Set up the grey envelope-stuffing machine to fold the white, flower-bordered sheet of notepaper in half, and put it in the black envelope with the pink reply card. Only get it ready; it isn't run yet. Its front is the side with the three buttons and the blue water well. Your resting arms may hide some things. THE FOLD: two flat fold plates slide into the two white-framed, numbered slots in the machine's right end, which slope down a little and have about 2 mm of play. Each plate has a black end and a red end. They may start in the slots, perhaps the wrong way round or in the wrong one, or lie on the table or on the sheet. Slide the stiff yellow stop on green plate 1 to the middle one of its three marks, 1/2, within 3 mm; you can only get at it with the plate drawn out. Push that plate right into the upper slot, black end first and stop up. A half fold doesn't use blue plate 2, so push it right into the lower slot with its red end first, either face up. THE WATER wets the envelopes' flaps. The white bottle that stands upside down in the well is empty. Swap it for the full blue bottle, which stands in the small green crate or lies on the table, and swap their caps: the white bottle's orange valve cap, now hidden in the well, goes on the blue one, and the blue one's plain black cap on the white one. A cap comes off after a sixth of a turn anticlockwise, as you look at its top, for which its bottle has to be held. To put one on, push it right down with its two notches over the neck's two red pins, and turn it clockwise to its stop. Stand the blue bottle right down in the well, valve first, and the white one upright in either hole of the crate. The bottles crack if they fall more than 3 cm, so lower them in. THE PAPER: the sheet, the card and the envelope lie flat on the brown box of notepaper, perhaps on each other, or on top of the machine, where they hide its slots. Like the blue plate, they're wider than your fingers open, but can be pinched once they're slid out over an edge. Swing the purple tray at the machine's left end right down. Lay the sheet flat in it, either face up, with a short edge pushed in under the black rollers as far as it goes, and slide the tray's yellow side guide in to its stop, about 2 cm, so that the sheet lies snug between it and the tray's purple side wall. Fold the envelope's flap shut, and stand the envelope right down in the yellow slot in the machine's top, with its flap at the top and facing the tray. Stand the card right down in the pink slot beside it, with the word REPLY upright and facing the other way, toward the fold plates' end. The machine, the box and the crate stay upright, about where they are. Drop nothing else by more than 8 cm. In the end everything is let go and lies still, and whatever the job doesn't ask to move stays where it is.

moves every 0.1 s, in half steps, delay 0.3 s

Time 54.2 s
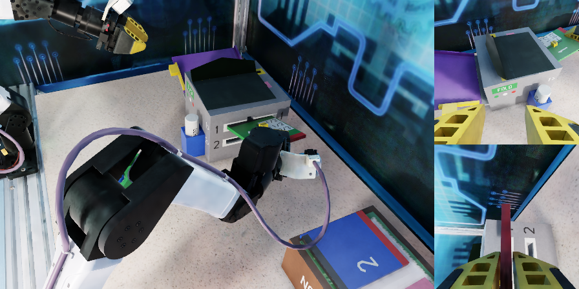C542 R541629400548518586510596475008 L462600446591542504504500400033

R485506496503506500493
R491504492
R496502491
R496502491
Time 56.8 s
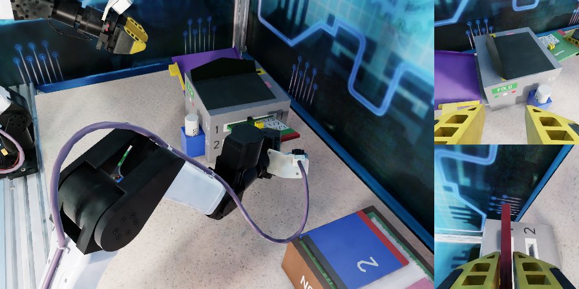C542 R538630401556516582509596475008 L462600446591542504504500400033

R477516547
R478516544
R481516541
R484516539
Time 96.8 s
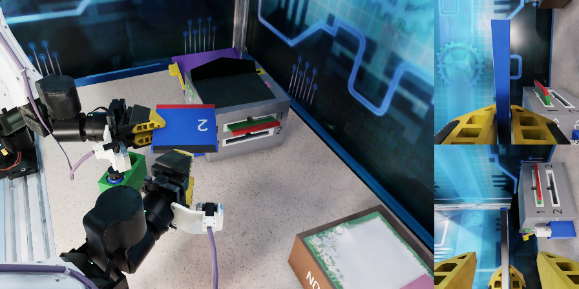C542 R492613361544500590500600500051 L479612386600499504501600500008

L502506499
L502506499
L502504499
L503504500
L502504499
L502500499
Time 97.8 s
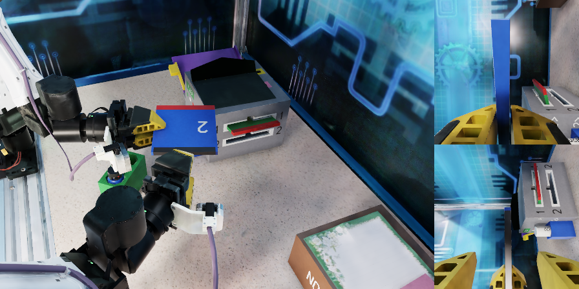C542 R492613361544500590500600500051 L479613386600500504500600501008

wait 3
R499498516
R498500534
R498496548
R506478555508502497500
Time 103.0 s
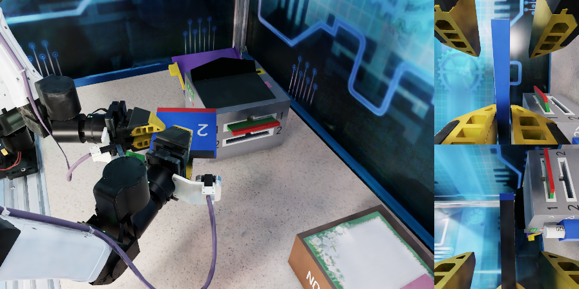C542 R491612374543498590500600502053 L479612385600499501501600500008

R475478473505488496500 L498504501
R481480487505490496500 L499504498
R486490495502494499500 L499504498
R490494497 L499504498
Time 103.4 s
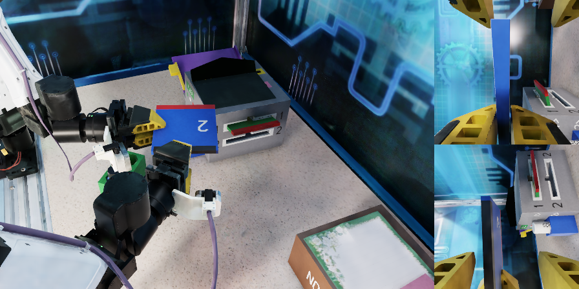C542 R490615368540500592499600500053 L479612386600499505501600500008

R492494496
R494492495
R494492495
R495492496
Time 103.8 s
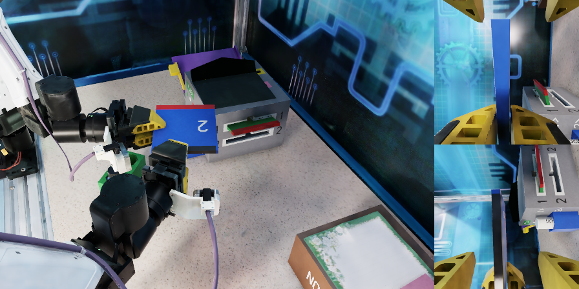C542 R489614368538500593499600500053 L479613386600499505501600500008

R497496500
hold
hold
hold
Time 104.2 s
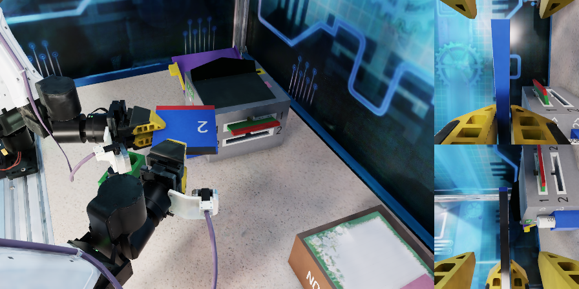C542 R488613368538499593499600501053 L479613386600500505500600500008

hold
R508500511502504499500
R514498522502506499500
R520496535502510499500
R525488544502514496500
R526472535505514494500
R524470522508512494500
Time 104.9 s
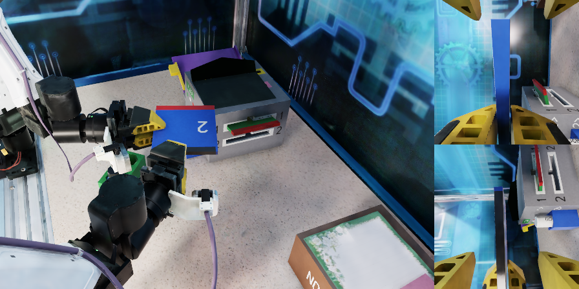C542 R488616369537503593497600498053 L479613386600500505500600500008

R521476512508510494500
R517482510505508494500
R515480511505508494500
R515478511506506495500
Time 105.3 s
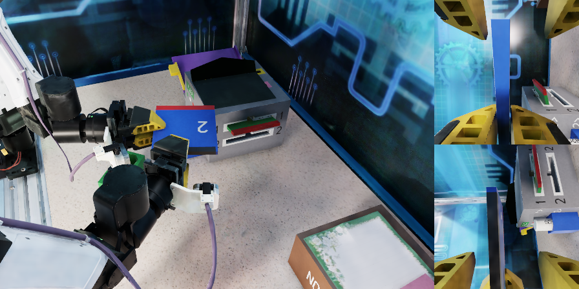C542 R489615372540502592498600498054 L479613386600500505500600500008

R513480511505504494460
R508484507505502494460
R502490503502502496464
R500496500500500497485
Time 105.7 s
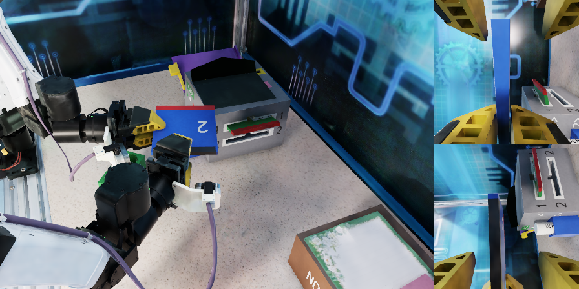C542 R491614373542501591498600500036 L479613386600500505500600500008

R500498500500500500493
R500498500500500500493
R500498500500500500493
hold
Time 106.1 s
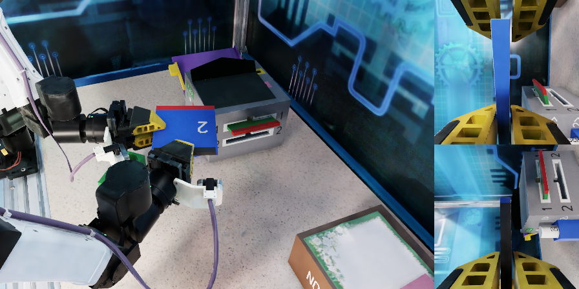C542 R491613373543499590500600501008 L479613386600500505500600501008

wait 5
L500498500499500498539
L500498500499500498539
L500498500499500498527
hold
hold
hold
hold
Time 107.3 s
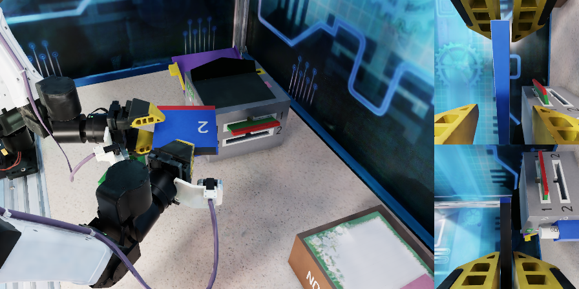C542 R492613373543500590500600501008 L479613386600500505500600501045

hold
L472502498
L442504495
L419502497
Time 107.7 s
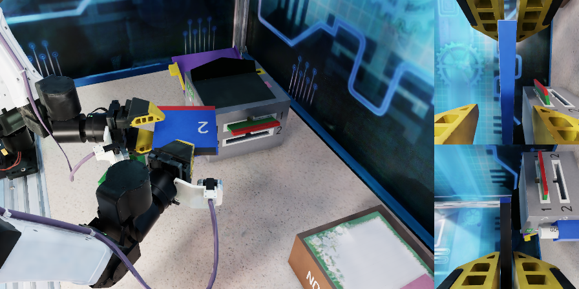C542 R492613373543500590500600500008 L479613386600499505501600500045

L409488497
R524516492488490497493 L462482533482492503500
R551532485475480493493 L516484565471488511500
R582550480463472490493 L562490608448484523500
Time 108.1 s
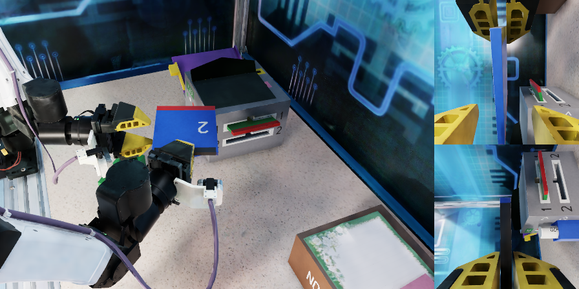C542 R492613373543500590500600500008 L468614384600499500501600500045

R590570484456462490493 L580492620431492531500
R572592504458456496493 L564488624410496533500
R556604519462454503493 L541492624399500534500
R544600530475458506493 L503500619386500537500
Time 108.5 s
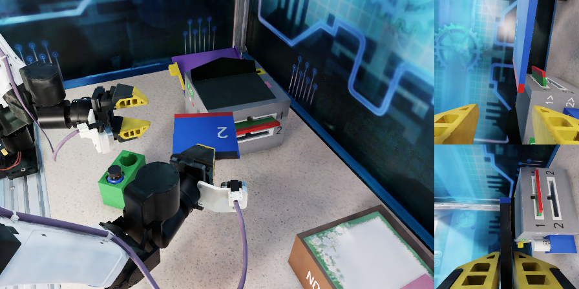C542 R507614369541507591507599490008 L474609401599503512500598479045

R543586535483462507493 L476504617376496537500
R545572534490468507493 L440500601364492535500
R550564528494474509493 L417494586356488531500
R528550514496480508493 L407494553366488526500
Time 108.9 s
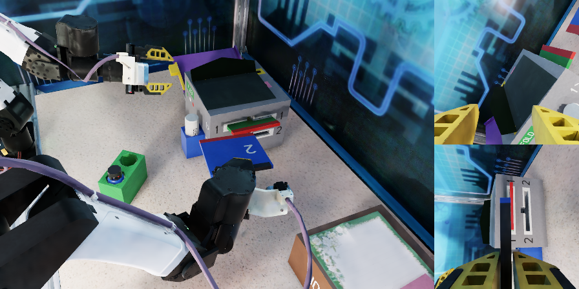C542 R519626374526520594510597477008 L479603430597518517497576435045

R505540504497486510493 L408496527378490523500
R488534497497488510493 L439508491413498519500
R489530495497490510493 L465514469442506515500
R503534508497490510493 L483512463465508510500
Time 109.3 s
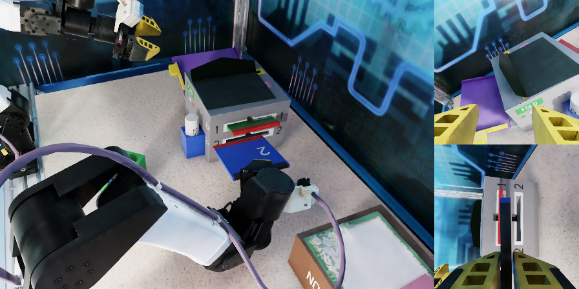C542 R527630378519521596512596476008 L467598450593534515507525403045

R517536520497490510493 L487502472480506507500
R530538530496490508493 L490494480488504504500
R531538532494490509493 L491492484492504503500
R529536533494490509493 L492490489
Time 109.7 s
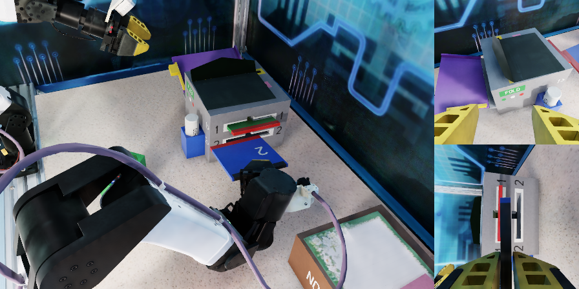C542 R528631380516521596512597477008 L463601448591540506505504400045

R529538533495490511493 L495490494
R526542533495490511493 L498494497
R525544534494488512493
R516544528494488512493
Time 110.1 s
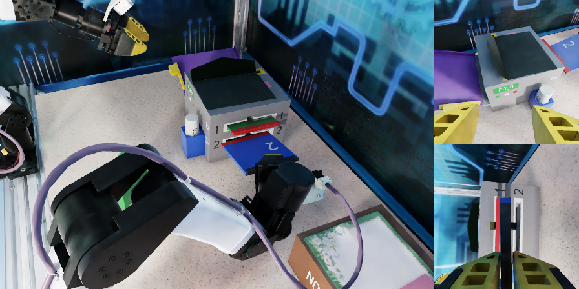C542 R535632385514521597513597477008 L462600446591541504504500400045

R508542524494490512493
R500544520494490512493
R498546521494490512493
R499546523495490511493
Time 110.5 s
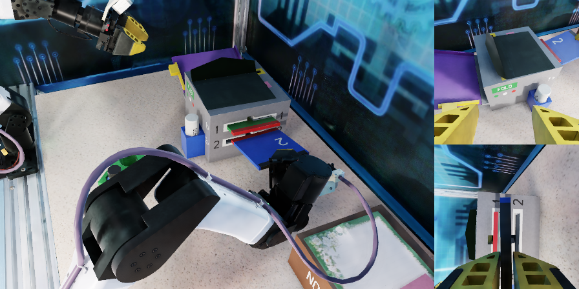C542 R541633390511521597513597477008 L462600446591542503504500400045

R497546522495490511493
R492542516495490511493
R487536509495492511493
R486532505496492508493
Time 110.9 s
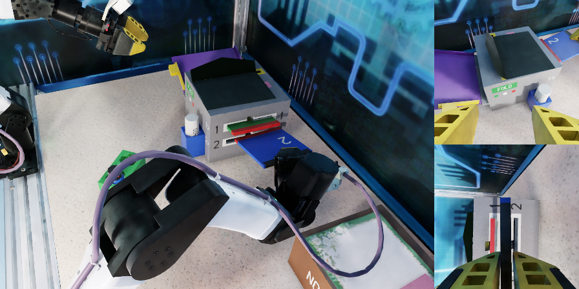C542 R543635393509522597512597477008 L462600446591542503504500400045

R486532505496494508493
R486530505496494508493
R488530504496494508493
R488528504496494508493
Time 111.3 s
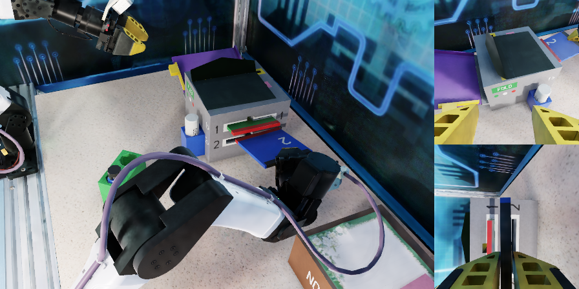C542 R543636394508523597512597477008 L462600446591542503504500400045

R491522502498496507493
R496510501
hold
R500496500
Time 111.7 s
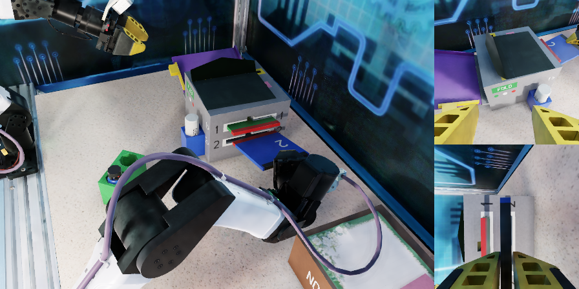C542 R542640394505525597509596475008 L462600446591542503504500400045

hold
hold
hold
hold
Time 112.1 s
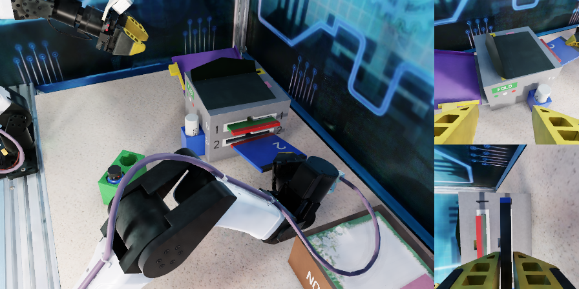C542 R542640394505525597508596475008 L462600446591542503504500400045

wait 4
R495498504
R492498509500498500493
R487498512
R485498513502496499493
R488498511
R489500508
R487500509500496500493
R487500509
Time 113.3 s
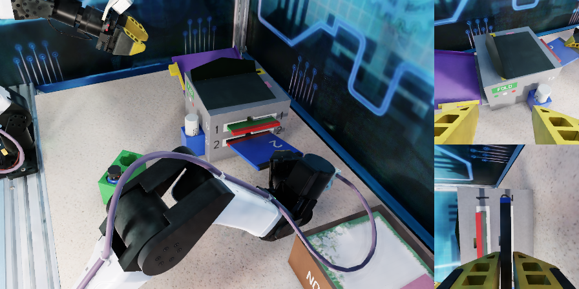C542 R540640396503525597509596475008 L462600446591542503504500400045

R487500509
R487500509
R487498509
R489498508
R494498505
R498496501
R502496499
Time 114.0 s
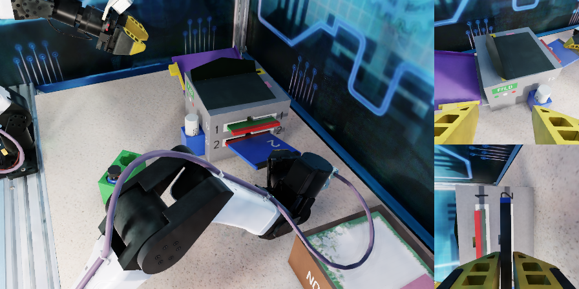C542 R538641397502525597508596475008 L462599446591542503504500400045

R502496499
R502496499
R502496499
R502496499
R502496499
R502496499
R500496500
R500496500
R506496501502500499493
R510498503502502499493
R514498502
R518498504500504497493
R522498503500506497493
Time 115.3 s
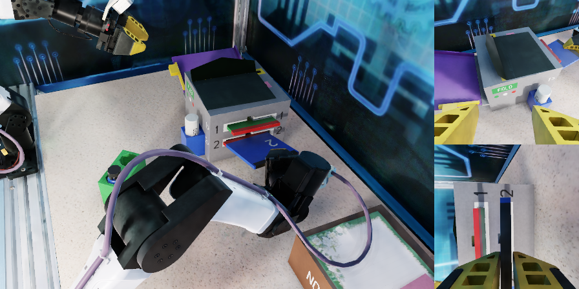C542 R538641398501525597508596475008 L462600446591542503504500400045

R524498502500508497493
R523498501500510497493
R522498499500510497493
R520498497500510497493
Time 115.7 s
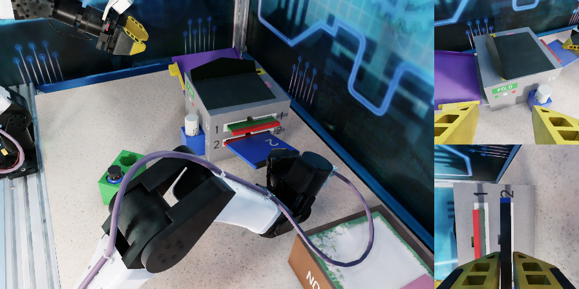C542 R539641398500524597509597476008 L462600446591542503504500400045

R520498497500510497493
R520498497500510497493
R519498499500510497493
R519498499500508497493
R519496499500508497493
R518496497499508498493
R513496498499506498493
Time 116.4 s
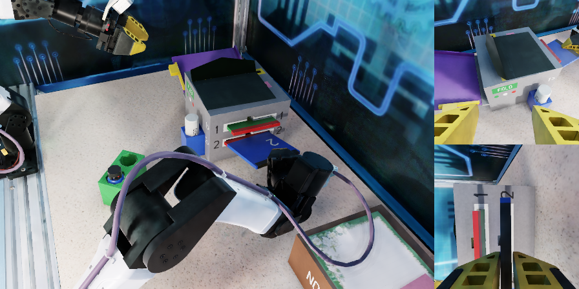C542 R539641399500524597509597476008 L462600446591542503504500400045

R507498500
R506498501
R504498499
R504498499
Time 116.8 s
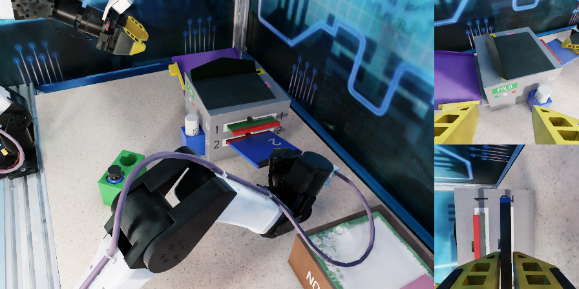C542 R540641399502524597509597476008 L462600446591542503504500400045

R503498500
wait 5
R500500503500506497493
R496502505500508497493
R496502505502512496493
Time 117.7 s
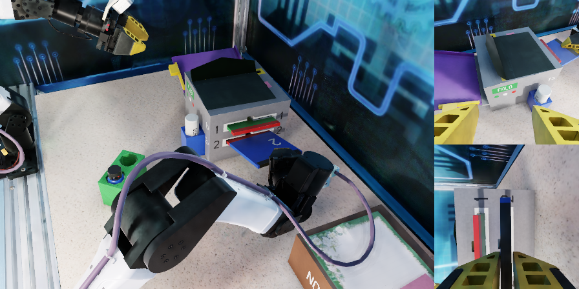C542 R540641399502524597509597476008 L462600446591542503504500400045

R494504505502514496493
R490506507502516496493
R489504508501518494493
R489502505501518494493
R490502500499518496493
R490500497499518496493
R491498494499518496493
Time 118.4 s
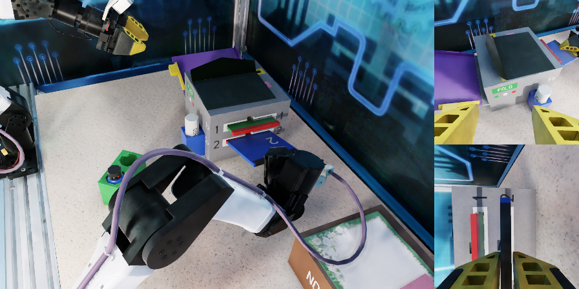C542 R538643401506523597509597476008 L462600446591542503504500400045

R494496492499516496493
R496496488498514497493
R499494486498512497493
R501494484498512497493
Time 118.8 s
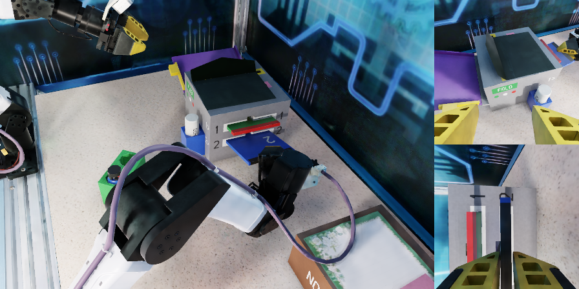C542 R536644403509522597509597477008 L462600446591542503504500400045

R501494484496510498493
R501492484496510498493
R502494486496508498493
R502496489
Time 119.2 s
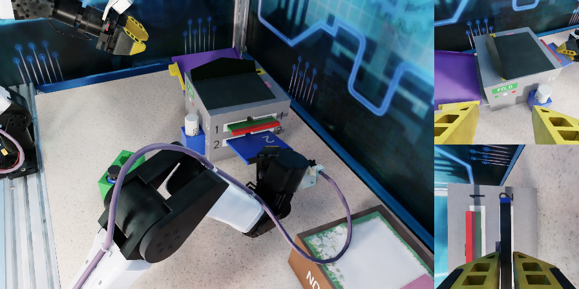C542 R536644403511522597509597477008 L462600446591542503504500400045

R501496492
R501498494
R502498496
hold
